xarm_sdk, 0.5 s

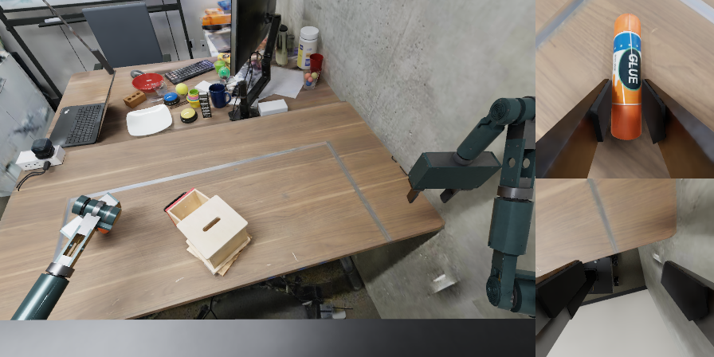R 479 -427 226, 3 -3 -100, -1 -100 3, 80. L 506 559 26, 28 41 -87, 83 -56 0, 26. Base. Camera 106 -1 791, 61 0 -79, 0 -100 0
right.set_servo_cartesian([479.4, -427.3, 226.1, 178.0, -1.5, -0.8])
right.set_gripper_position(850)
left.set_servo_cartesian([505.9, 558.7, 25.7, -179.9, -29.8, 56.2])
left.set_gripper_position(281)
base.move(0.0, 0.0, 0.0)

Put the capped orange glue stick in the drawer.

right.set_servo_cartesian([479.2, -427.1, 226.1, 178.0, -1.5, -0.7])
left.set_servo_cartesian([505.3, 557.4, 49.1, -179.9, -29.7, 56.2])
left.set_gripper_position(164)
